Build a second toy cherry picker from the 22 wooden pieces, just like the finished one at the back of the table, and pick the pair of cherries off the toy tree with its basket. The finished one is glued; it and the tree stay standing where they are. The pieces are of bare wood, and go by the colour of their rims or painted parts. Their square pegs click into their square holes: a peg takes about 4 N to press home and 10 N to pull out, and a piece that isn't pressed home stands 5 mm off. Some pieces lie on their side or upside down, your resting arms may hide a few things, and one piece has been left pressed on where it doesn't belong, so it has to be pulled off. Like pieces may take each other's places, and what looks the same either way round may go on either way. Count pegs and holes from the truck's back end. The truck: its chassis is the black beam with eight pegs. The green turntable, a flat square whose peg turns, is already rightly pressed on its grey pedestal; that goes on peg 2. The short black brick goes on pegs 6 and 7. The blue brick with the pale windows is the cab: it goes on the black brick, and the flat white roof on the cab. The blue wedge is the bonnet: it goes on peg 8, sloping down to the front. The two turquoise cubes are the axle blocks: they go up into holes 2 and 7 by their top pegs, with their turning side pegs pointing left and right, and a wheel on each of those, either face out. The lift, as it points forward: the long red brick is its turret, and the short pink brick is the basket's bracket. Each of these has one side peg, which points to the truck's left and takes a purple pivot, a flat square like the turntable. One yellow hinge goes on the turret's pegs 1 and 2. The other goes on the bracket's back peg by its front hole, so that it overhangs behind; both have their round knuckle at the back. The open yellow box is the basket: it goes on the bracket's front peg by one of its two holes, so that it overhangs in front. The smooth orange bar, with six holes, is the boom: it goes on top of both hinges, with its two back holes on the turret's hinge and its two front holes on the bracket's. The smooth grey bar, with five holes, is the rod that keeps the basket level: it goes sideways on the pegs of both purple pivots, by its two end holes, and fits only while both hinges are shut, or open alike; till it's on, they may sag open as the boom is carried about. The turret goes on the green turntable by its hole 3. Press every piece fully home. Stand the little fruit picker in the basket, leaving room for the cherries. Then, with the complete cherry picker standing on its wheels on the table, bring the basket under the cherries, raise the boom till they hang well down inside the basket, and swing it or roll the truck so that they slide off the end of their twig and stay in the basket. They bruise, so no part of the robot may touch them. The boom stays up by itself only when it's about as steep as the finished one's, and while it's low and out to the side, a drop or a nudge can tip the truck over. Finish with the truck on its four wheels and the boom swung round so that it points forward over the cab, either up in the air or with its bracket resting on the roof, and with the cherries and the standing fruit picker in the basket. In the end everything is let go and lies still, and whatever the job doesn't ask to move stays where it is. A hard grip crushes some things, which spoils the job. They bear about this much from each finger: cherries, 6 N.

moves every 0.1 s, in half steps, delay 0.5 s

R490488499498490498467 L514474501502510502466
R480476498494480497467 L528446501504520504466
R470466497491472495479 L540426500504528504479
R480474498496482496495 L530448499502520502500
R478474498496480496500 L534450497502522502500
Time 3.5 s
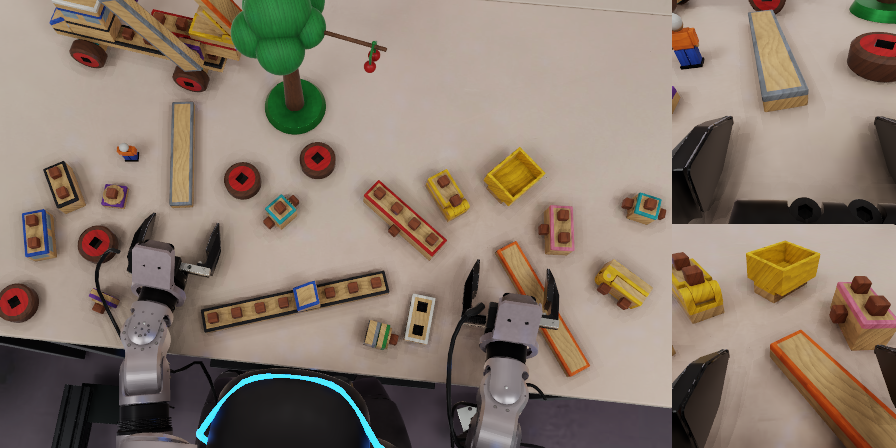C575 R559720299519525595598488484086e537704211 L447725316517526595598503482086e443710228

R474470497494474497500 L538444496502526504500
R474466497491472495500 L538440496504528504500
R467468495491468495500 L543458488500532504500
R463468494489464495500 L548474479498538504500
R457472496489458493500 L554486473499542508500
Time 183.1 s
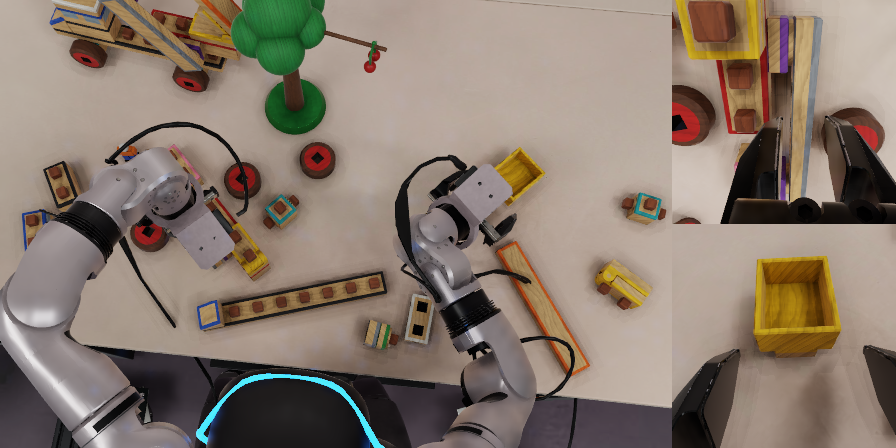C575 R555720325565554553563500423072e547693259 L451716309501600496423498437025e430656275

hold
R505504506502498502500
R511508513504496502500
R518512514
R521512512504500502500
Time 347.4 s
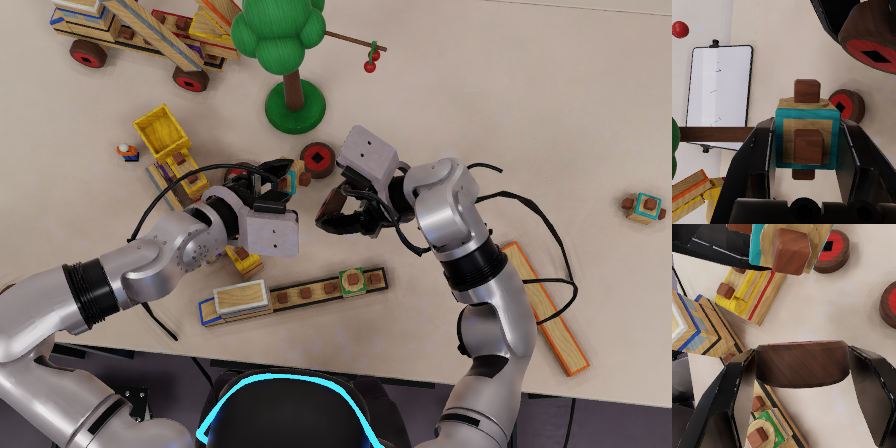C575 R495703312426567505539537584051e543678272 L487692320562549561495580440031e422660268

R500494504e506488501 L503496506533528525490
R500494502 L500502504531528527490
R498496500 L500504504531526527490
L498510504524520522490
L498512504518514514490
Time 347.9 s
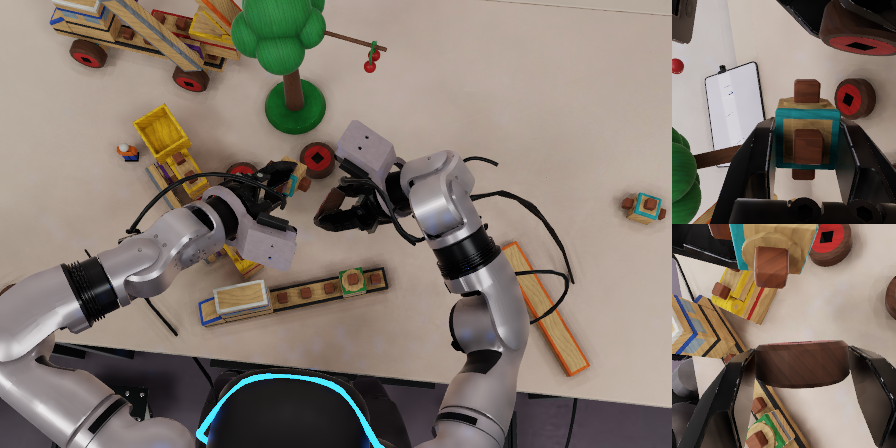C575 R496704313427568504540538583051e542676273 L488693320565548558473587459031e422661268

L498512504513510509490
L498512504511506507490
L498514504511506507490
L498514504511506507490
L496510504509504505490
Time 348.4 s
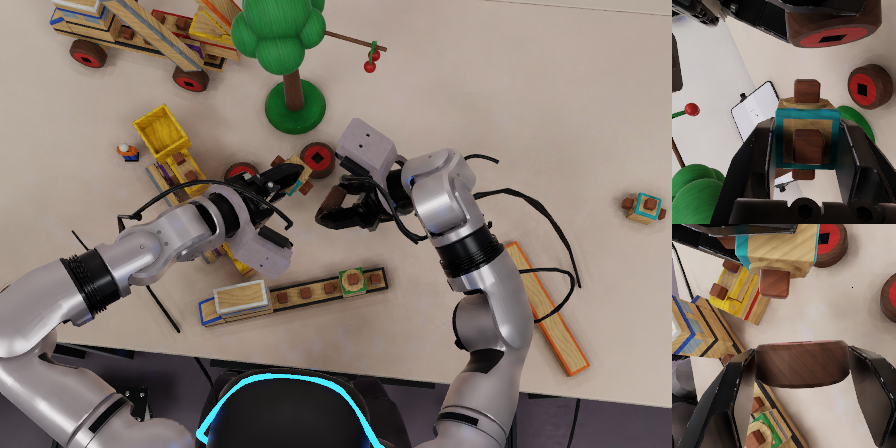C575 R496704313426567504540539583051e542675274 L489695320568549554452586481031e423661269

L496504502
L496500504
L496498504
L496498504
L496496502
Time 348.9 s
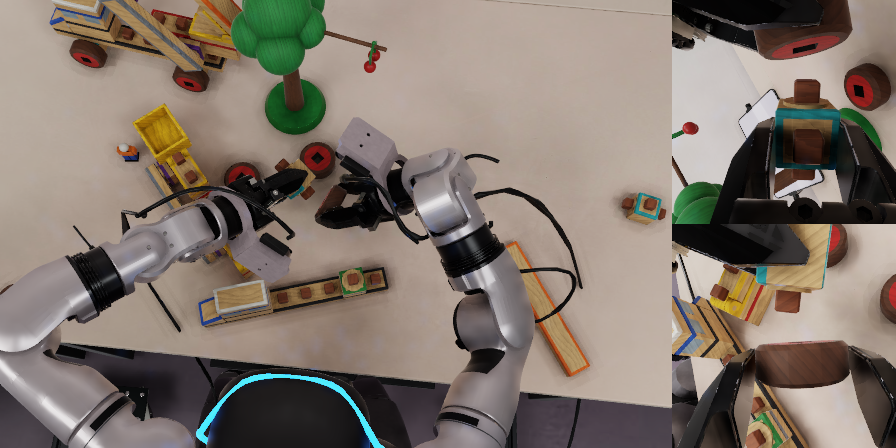C575 R496704313426567504540539583051e542675274 L489699320568550553447584489031e424662270

L496496502
L498496502
hold
hold
R494498503502502500490
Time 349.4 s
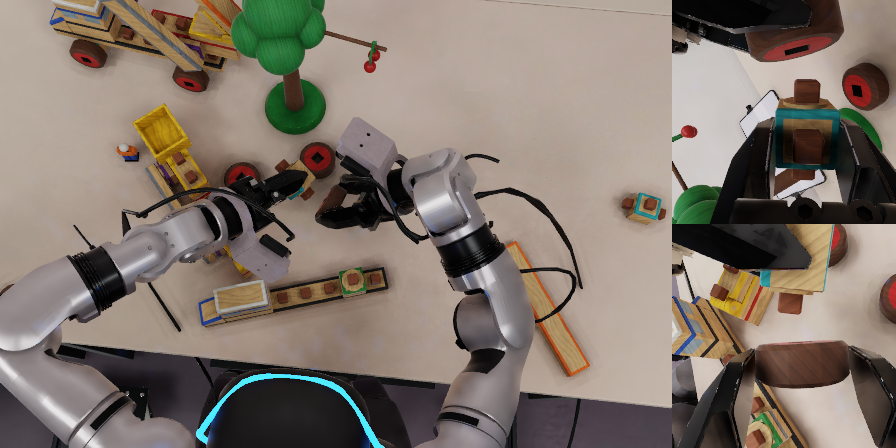C575 R496704313426567504540539583051e542675274 L489699320568550554447584490031e424662270

R488496503502504500490
R484494506502506502490
R482490504502506504490
R486492503
R488492505
R489494507
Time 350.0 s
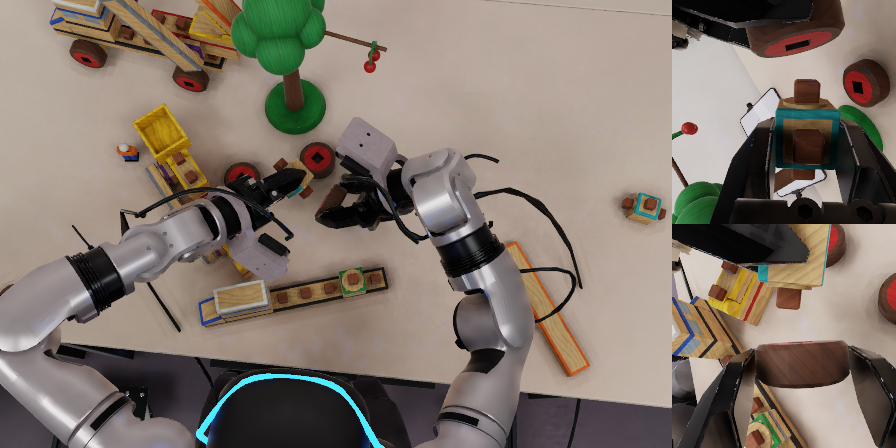C575 R495704314427568505541538583051e542675274 L488699320568549554447584490031e424662270

R489494509
R494500505
R498502500
hold
hold
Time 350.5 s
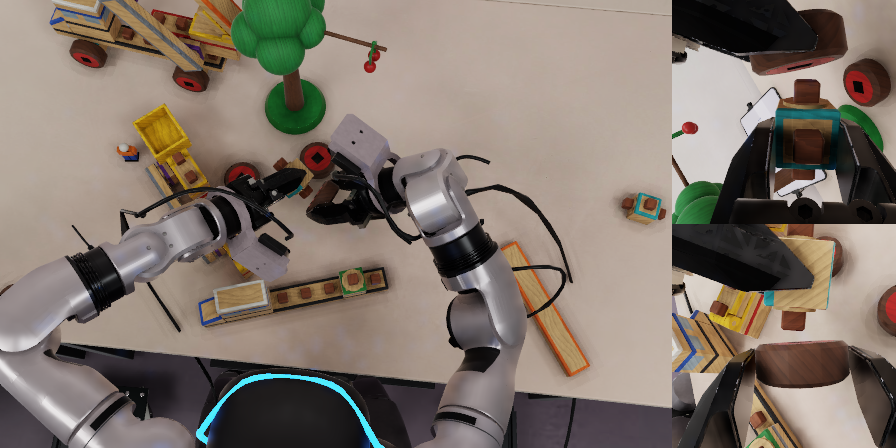C575 R493702315426567508543538582051e540675274 L488699320568549554447584490031e424662270

hold
R498500496
R495498492
R493498491
R493498493498504500490
R493498493496508500490
R491500495492516499490
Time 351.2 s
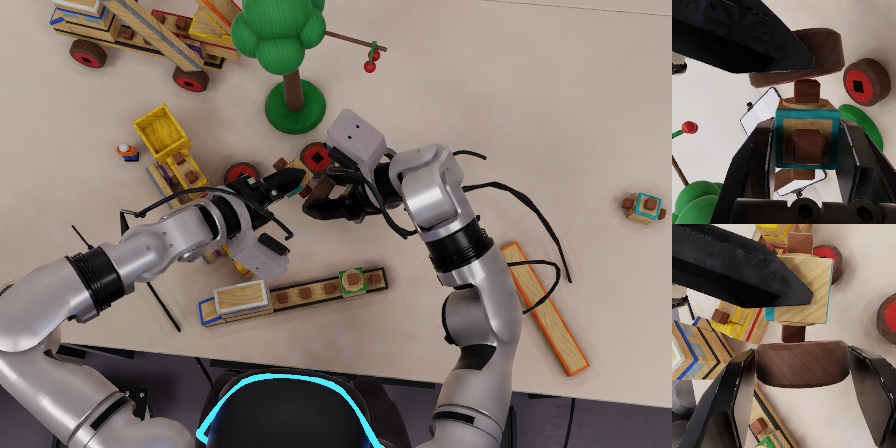C575 R492701316426566508543538582051e539674275 L488699320568549555447584490031e424662270

R492504497488524497490
R490508497490518499490
R492512497494510499490
R492512499
R494508499
